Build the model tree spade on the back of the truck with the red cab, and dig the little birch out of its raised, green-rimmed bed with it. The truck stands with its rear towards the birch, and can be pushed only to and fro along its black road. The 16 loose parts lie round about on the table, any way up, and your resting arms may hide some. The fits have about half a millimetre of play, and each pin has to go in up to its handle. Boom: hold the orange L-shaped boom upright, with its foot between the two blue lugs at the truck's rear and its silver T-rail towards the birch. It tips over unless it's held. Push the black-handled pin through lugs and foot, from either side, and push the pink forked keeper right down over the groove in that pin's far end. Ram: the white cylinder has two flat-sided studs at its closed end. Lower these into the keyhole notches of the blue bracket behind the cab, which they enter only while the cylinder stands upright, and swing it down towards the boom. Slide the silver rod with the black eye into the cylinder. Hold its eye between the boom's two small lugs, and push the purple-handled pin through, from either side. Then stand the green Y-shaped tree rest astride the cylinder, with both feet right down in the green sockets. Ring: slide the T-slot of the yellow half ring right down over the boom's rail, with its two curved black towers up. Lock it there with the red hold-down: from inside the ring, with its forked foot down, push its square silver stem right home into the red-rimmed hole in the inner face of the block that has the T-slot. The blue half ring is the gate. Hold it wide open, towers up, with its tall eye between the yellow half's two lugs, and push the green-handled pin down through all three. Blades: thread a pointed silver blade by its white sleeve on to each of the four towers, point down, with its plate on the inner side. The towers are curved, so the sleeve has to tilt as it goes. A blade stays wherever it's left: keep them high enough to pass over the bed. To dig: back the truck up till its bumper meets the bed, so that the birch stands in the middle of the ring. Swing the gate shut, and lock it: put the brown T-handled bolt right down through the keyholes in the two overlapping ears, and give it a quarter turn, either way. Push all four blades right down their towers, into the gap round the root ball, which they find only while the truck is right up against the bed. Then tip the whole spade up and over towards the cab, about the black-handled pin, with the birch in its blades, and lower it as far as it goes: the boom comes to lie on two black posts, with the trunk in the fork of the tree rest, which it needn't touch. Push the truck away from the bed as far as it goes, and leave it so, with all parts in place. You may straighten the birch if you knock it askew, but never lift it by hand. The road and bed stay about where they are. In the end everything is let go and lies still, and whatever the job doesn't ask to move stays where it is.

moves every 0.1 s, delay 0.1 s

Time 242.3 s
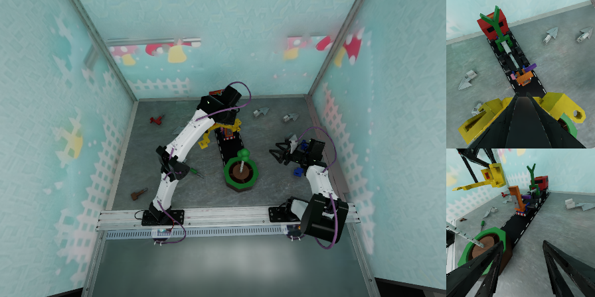C562 R557704360425534556565526572059 L501681387513584553597501475012

L543486487508516494490
L543491489508516494490
L543495490508516494490
L538499495508514493490
L533497500508512492490
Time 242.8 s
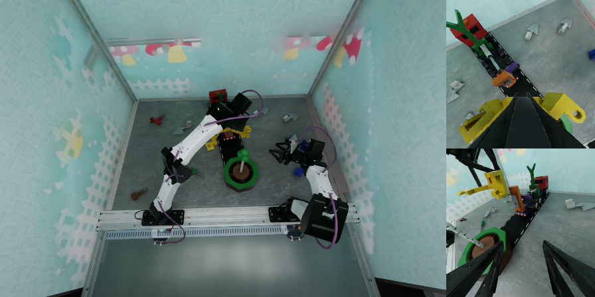C562 R557704360425534556565526572059 L515685382523583551590502457012

L526494505509509492490
L520483507510507490490
L516479508510505490490
L512478507509504490490
L509473506509503490490
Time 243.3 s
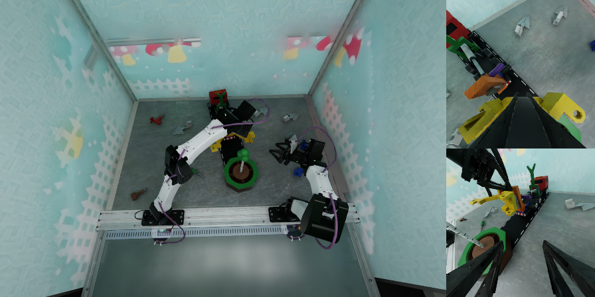C562 R557704360425534556565526572059 L521695382526583549586503450012

L507471506509503490490
L507469505508503490490
L506466505509502490490
L504464506509502490490
L503464505508501490490
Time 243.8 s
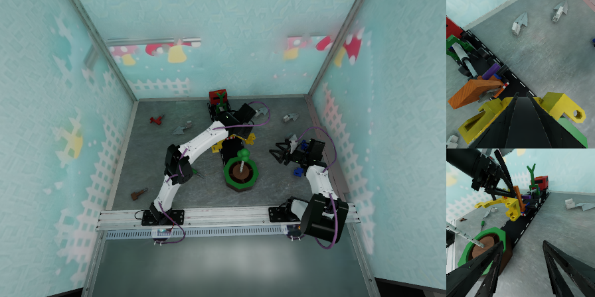C562 R557704360425534556565526572059 L522699383527583549585503448012

L502461504508501490490
L503458504509501490490
L504458503509501490490
L503458502508502490490
L503457502508501491490
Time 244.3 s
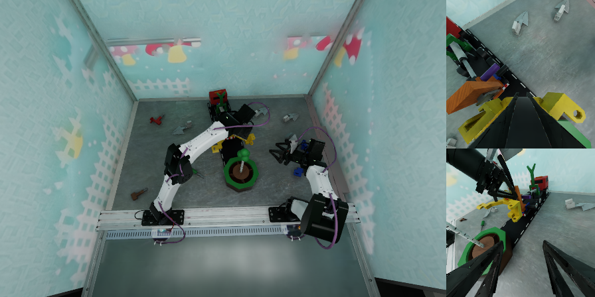C562 R557704360425534556565526572059 L522701384527583549585503448012

L503457502508501491490
L503457502508501491490
L503457502508501491490
L503457502508501491490
L503457502508501491490
L503457502508501491490
L503458502508501491490
L503462502508501491490
L503472502506501493490
L503486502503501496490
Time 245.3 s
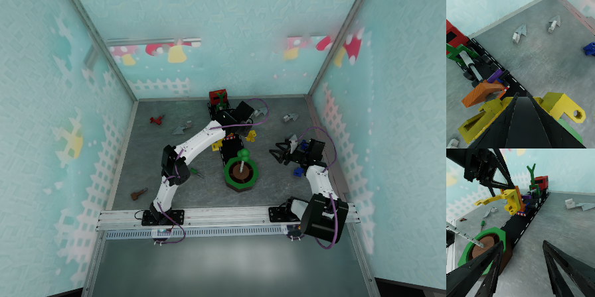C562 R557704360425534556565526572059 L523693384533578553585501447012

L502498501
L501502501
L501502501
L501502501
L501502501
L501502501
L501502501
L501502501
L500502501
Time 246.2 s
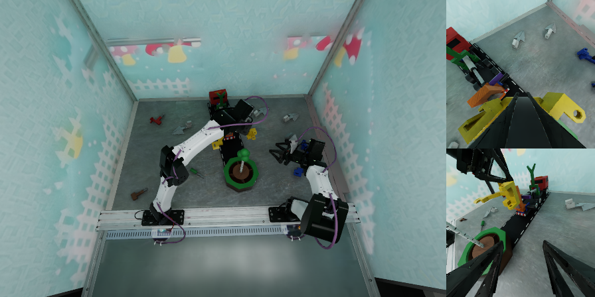C562 R557704360425534556565526572059 L523690384535576554585499447012

L500502500
L500503500
L499505503
L498507506
L498507506
L498509506500499501490
L499511506
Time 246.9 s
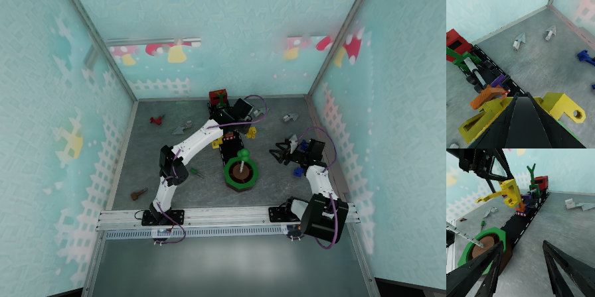C562 R557704360425534556565526572059 L522689386536576555585499447012

L500512505
L499513506
L499515508
L499516507
L501516505
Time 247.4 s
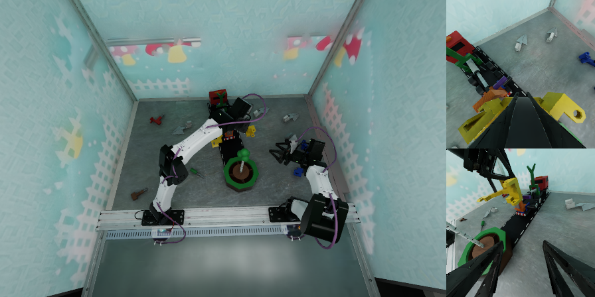C562 R557704360425534556565526572059 L522689387536575556585499447012

L502516502
L503517501
L502517501
L503517501
L503517500
L502517500
L502517500
L502517500
L502517500
L502516501
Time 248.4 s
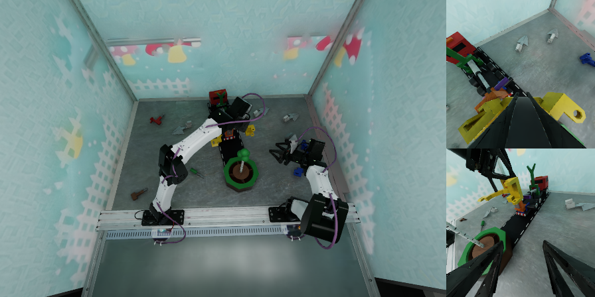C562 R557704360425534556565526572059 L521690388536574557585499447012

L502515501
L503514501
L503514501
L503514501
L502514501
L502513501
L502513501
L502513501
L502513501
L502513501
L502512501
L502509500
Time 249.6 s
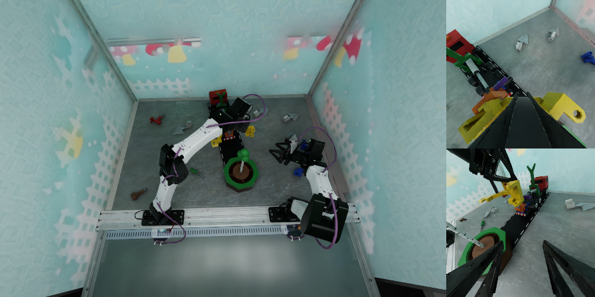C562 R557704360425534556565526572059 L521691389535575556585499447012

L501504499
hold
L500498499
L500498499
L500501499
L500504499
L500506499
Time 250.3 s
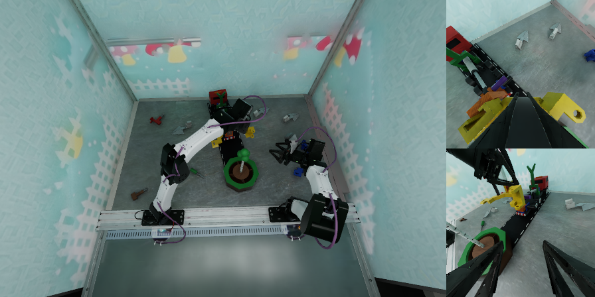C562 R557704360425534556565526572059 L522694389534576555585500447012

L500506499
L500504500
L500503500
hold
L499495500
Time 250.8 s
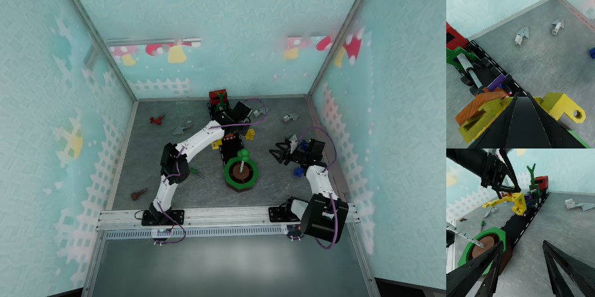C562 R557704360425534556565526572059 L522699389534577554585500447012

L499493499
L499493499
L499493499
L499491499
L499491499
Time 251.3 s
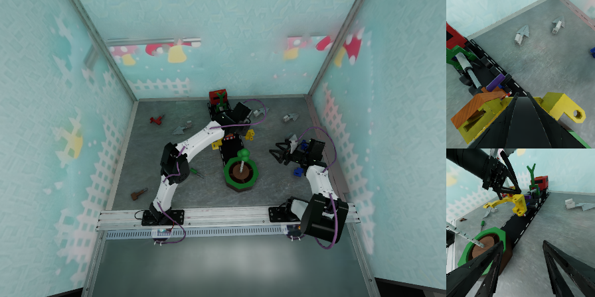C562 R557704360425534556565526572059 L522700389533577554585500447012

L499491499
L499491499
L499491499
L499491499
L499491499
L499491499
L499491499
L499491499
L500491499
L500493500
L500494500
L500495500
L500494500
L500495500
L500495500
L500495500
L500495500
L500495500
L500498500
L500501500
L500504500
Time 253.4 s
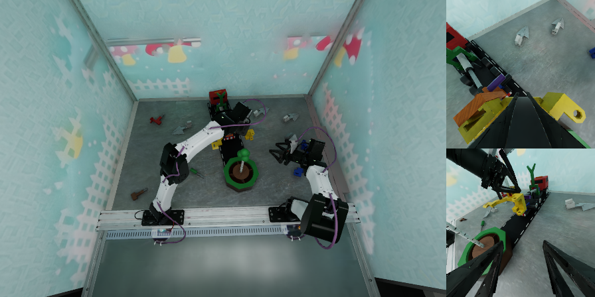C562 R557704360425534556565526572059 L522699389534577554585500447012

L500505500
L501507501
L501508501
L501510501500500501490
L500509501
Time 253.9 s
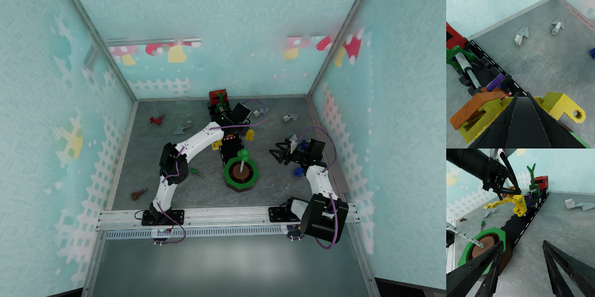C562 R557704360425534556565526572059 L522701389534576555585500447012

L501509501
L500511500
L500514500
L500511501
L501509501
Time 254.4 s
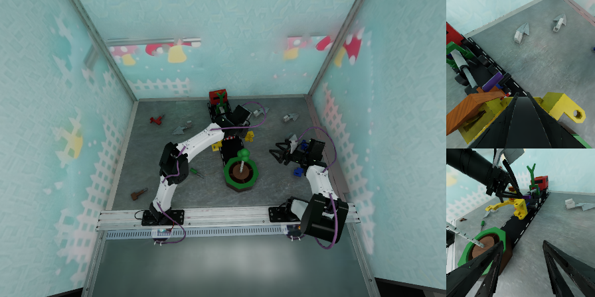C562 R557704360425534556565526572059 L522704389534577554585500447012

L501508501
L500511501
L500510500
L501509501
L500509501
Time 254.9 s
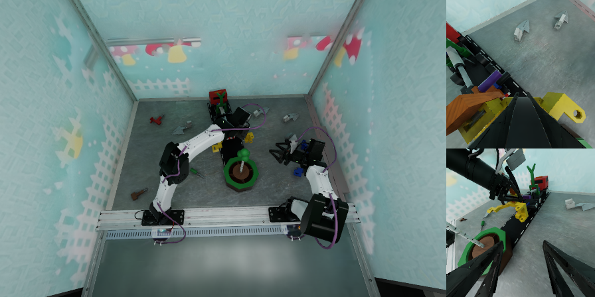C562 R557704360425534556565526572059 L522707389534577554585500447012

L500510501
L500509500
L500509500
L500509500
L500511500
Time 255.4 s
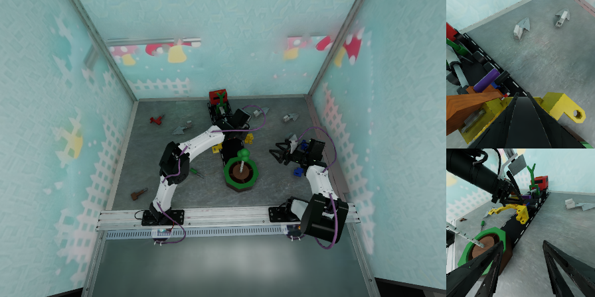C562 R557704360425534556565526572059 L522709389534577554585500447012

L500509501
L500509500499500501490
L499510499
L499512497498500502490
L499514497497500502490
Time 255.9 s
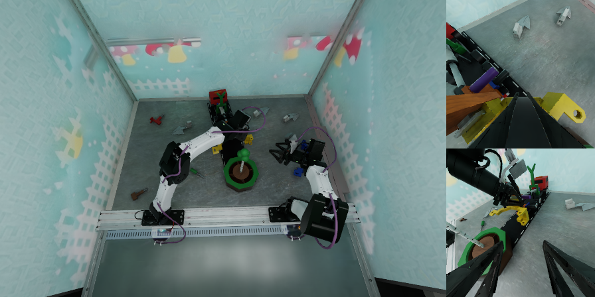C562 R557704360425534556565526572059 L522711389534577554585500447012

L498515496496500502490
L497518495496500503490
L497520494495500504490
L496522493495500504490
L495524492494500505490
L495527491493500505490
L494526491493500505490
L494526491493500505490
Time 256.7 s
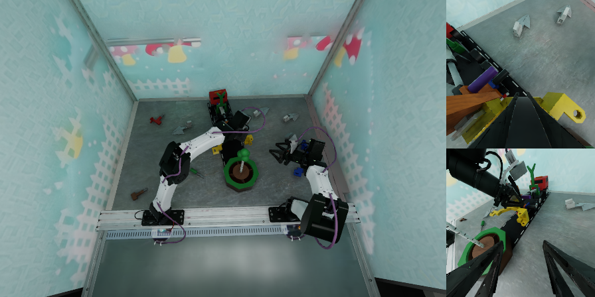C562 R557704360425534556565526572059 L522712389534577554585500447012

L494526491493500505490
L494526491493500505490
L494526491493500505490
L494525491493500505490
L494525491493500505490
L494525491493500505490
L494525491493500505490
L494525491493500505490
L494525491493500505490
L496518494495500504490
L498511496497500502490
L499507498498500501490
L500503499499500501490
L500501500500500500490
L501500501
L501500500500500500526
L501500500500500500526
L501500501500500500523
L501497503
L502495503
L502495503
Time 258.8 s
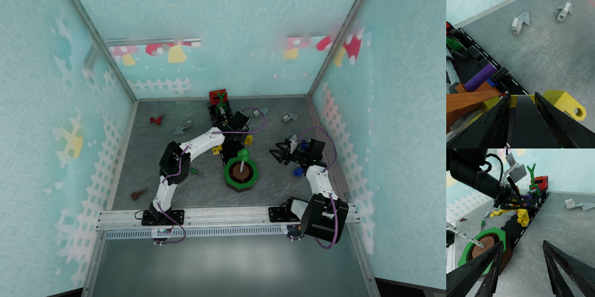C562 R557704360425534556565526572060 L522713388534578553584500447036

L502495504
L502495504
L502495504
L501489502
L500482501
L498472499
L497462497
L499446498503501497500
L501433498504501495500
L506416504507504489500
L505428505507503490500
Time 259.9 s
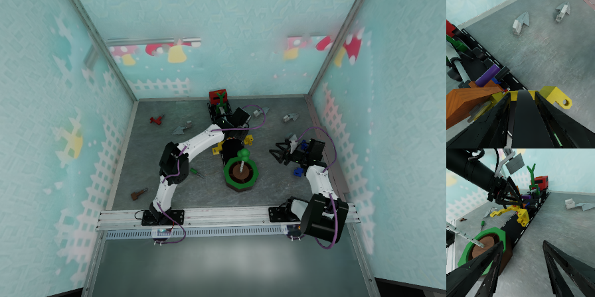C562 R557704360425534556565526572060 L521708387533580551584500446036

L505423508508505487500
L497423516509504487500
L494416524510504485500
L486427532511501486500
L481448535509498490500
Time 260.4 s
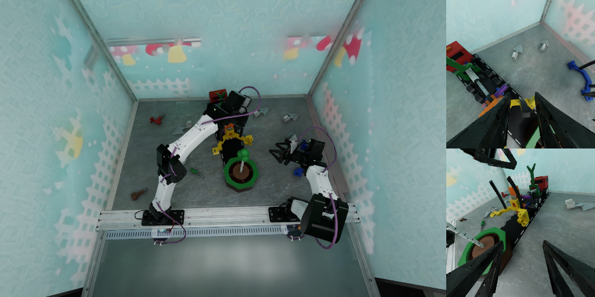C562 R557704360425534556565526572060 L522683391545570555582491444036

L479475535505496495500
L487489525503497498500
L485495526502495499506
L480497527502493500506
L474496534503490499500
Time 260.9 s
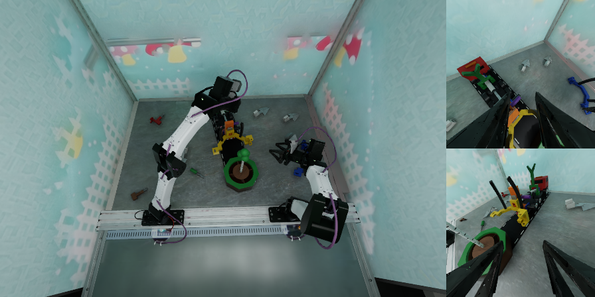C562 R557704360425534556565526572060 L513670403547562562585486449040

L478495531503491499500
L474500531502489500500
L474503530502488501500
L468507532502485501500
L473505527502487502500
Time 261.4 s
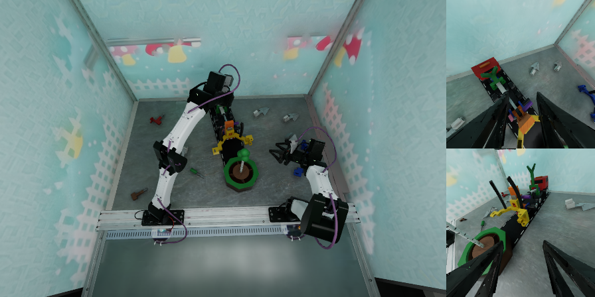C562 R557704360425534556565526572060 L504672413541563566590486458042

L469507529502485502505
L468510529502484502505
L465513530501483503500
L470510526502485503500
L467514527501484503500
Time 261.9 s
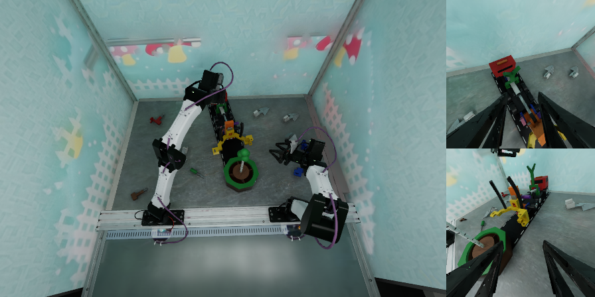C562 R557704360425534556565526572060 L493676421529565570595487473046

L466515525501483504500
L462515525501482504500
L467512522501484503500
L465513521501483504505
L463514520501483504505
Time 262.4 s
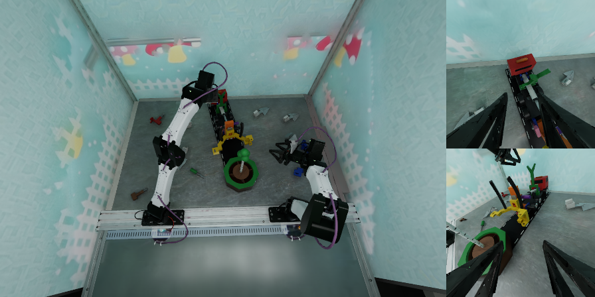C562 R557704360425534556565526572060 L482683427516568571599490488046

L459515521501481505500
L466509518502484504500
L463514517501483505500
L462516514501482505500
L458516514501481506500
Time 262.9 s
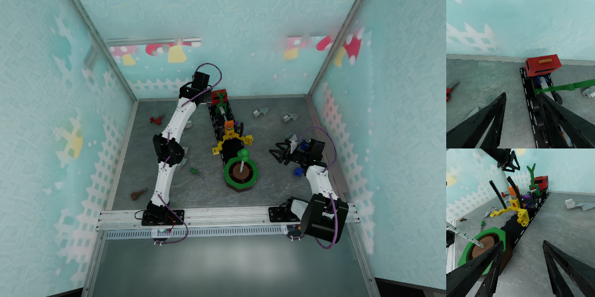C562 R557704360425534556565526572060 L470691432500571570600493506050

L452520514501479507505
L450522514501478507505
L451525511500478508500
L452526510501478508500
L452527507501477508500
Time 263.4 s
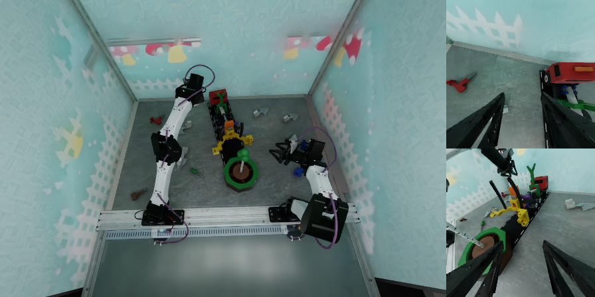C562 R557704360425534556565526572060 L455698434482573566596499527055

L453526505501478509500
L452521505503477509505
L451519504504477509505
L454520502504478509500
L453521499504478510500
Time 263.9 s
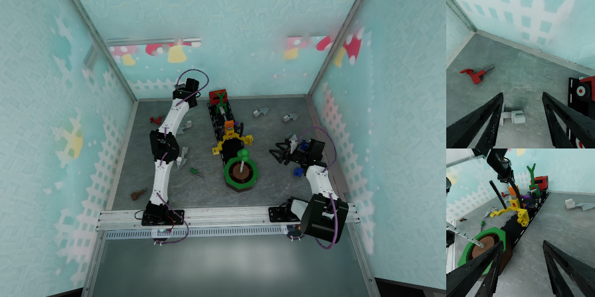C562 R557704360425534556565526572060 L442707433465574557588506546059

L452520497504477511500
L456517497504478511500
L455515493506478511500
L454517488506477512500
L458514487505479512500
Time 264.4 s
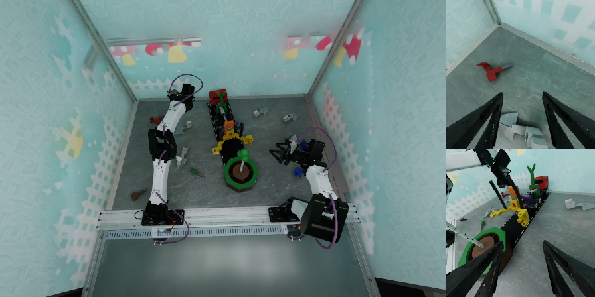C562 R557704360425534556565526572060 L426718430446571545574514566059

L461501488509481511500
L466492492512482510500
L469495489510484510500
L477484495511488508500
L480478498512490508500
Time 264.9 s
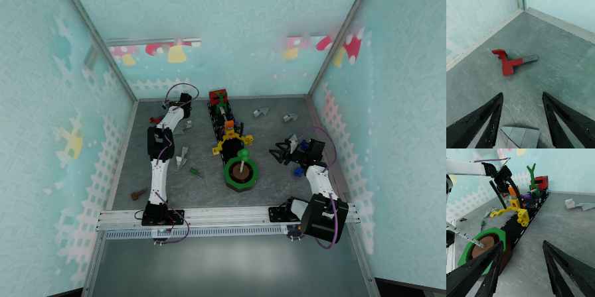C562 R557704360425534556565526571060 L416729423434567533559520578059

L482476497512491507500
L483475497512491507500
L483474498512492507500
L484473499511492507500
L484476500510493507500
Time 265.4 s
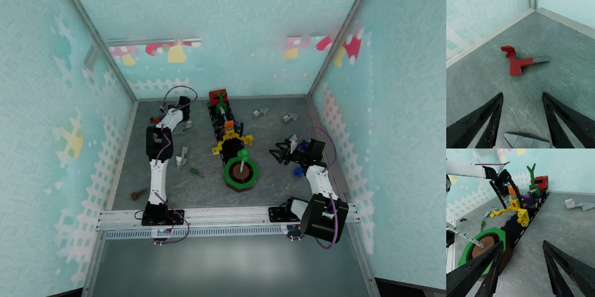C562 R557704360425534556565526571060 L412731420430565531553518583059

L485477501510494506500
L485478501509495506500
L486477501509496506500
L489473504509496506500
L491471505508497506500
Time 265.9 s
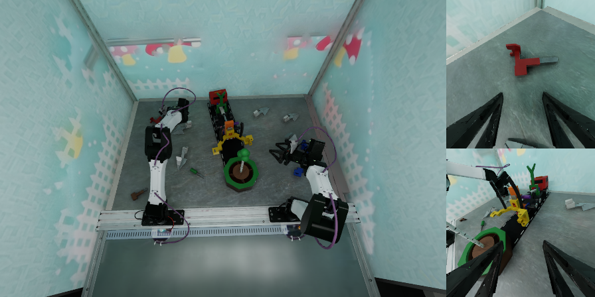C562 R557704360425534556565526571060 L410733419429564529550517585059

L492471505508497506500
L492471505508497506500
L492471505508497506500
L492471505508497506500
L492471505507497506500
L492471504507497506500
L492471504507497506500
L492471504507497506500
L492471504507497506500
L492471504507497506500
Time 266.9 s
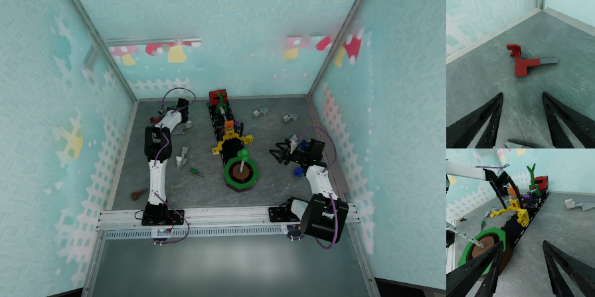C562 R557704360425534556565526571060 L410733419428563530549515586059

L492473504507497506500
L494478504505498505500
L496487504504499503500
L498494503
L498497503
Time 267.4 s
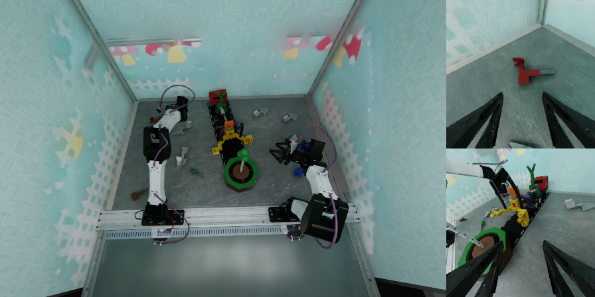C562 R557704360425534556565526571060 L408727419425558531547513587059

L498498503
L498498502
L499498502
L499498502
L499498501
L499498501
L499498501
L494506504502500503500
L489513506503500506500
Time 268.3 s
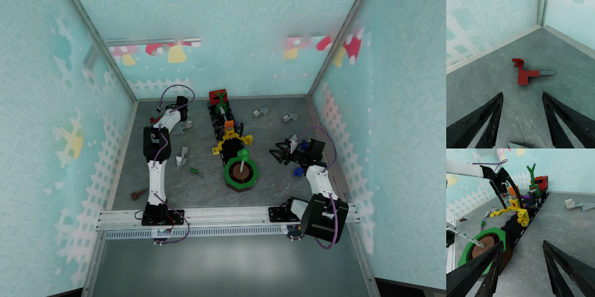C562 R557704360425534556565526571060 L408726420425558532547512587059

L485521507503500507490
L484526506502501508490
L488522506501501507493
L490522506501502506500
L492522506500502505500
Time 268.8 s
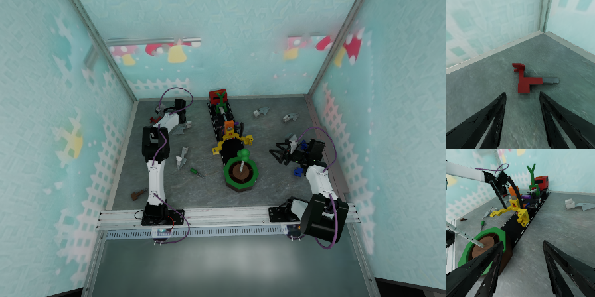C562 R557704360425534556565526571060 L403729422422551535545509589050

L493523504498502504500
L492523503496501503500
L492524502495501502500
L492527501494501502500
L492529502494501502500
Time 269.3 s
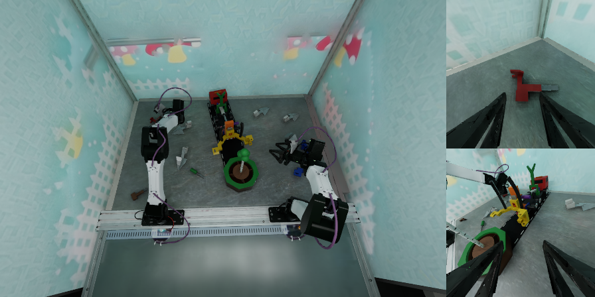C562 R557704360425534556565526571060 L401729423420548537546507589050

L493531502494502501500
L494531502494502501500
L497529501494502501500
L499529500494502501500
L501530499493502500500
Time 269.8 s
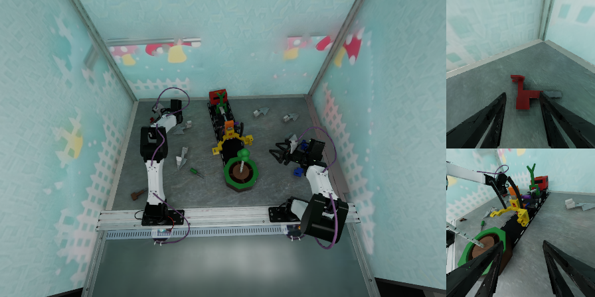C562 R557704360425534556565526571060 L398729425420547537545506589050

L502530498493502500500
L502530498493502500500
L501530498493502500500
L501530498493502500500
L502530498493502500500
L502530498493502500500
L501530498493502500500
L501530498493502500500
L502530498493502500500
L501530498493502500500
L502530498493502500500
L502530498493502500500
L501530498493502500500
L502530498493502500500
L501530498493502500500
L502530498492502500500
L502530498492502500500
L501530498493502500500
L502530498493502500500
L502529498493502500500
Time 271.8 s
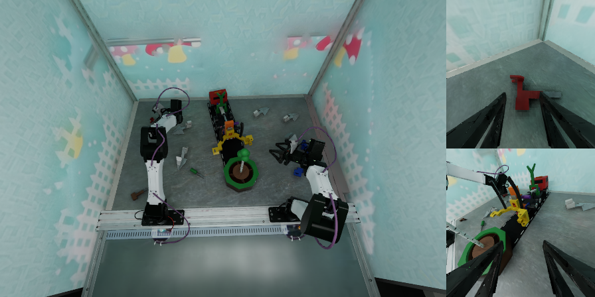C562 R557704360425534556565526571060 L398729425420546538545506589050

L502529498493502500500
L501529498493502500500
L501527498493502500500
L501525498494501500500
L501524498494501500500
L501522498495501500500
L501522498494501500500
L501522498494501500500
L501522498494501500500
L501522498494501500500
L501522498494501500500
L501521498494501500500
L501519499495501500500
L501512500497501500500
L501505501
L502503502
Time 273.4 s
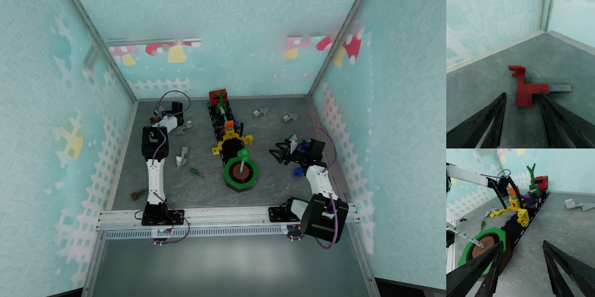C562 R557704360425534556565526571060 L398735424420548535545511589050

L502504502499501500500
L502506501
L502505502
L501504502
L502503502
L502502502
